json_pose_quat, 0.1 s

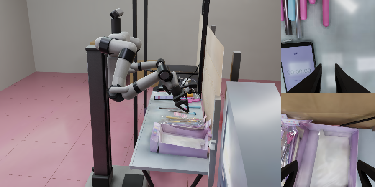R 467 -346 241, 55 1 -83, 0 -100 -1, 89. L 375 329 74, 30 -3 -95, -8 -100 1, 19. Base. Camera 371 -1763 828, -10 93 -34, 99 11 0
{"right": {"position": [0.467, -0.346, 0.241], "rotation": [0.005, -0.958, 0.001, -0.288], "gripper": 0.089}, "left": {"position": [0.375, 0.329, 0.074], "rotation": [0.011, 0.987, -0.039, 0.155], "gripper": 0.019}, "base": [0.000, 0.000, 0.000]}

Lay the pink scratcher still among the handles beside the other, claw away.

{"left": {"position": [0.386, 0.356, 0.075], "rotation": [0.012, 0.987, -0.042, 0.153], "gripper": 0.020}}
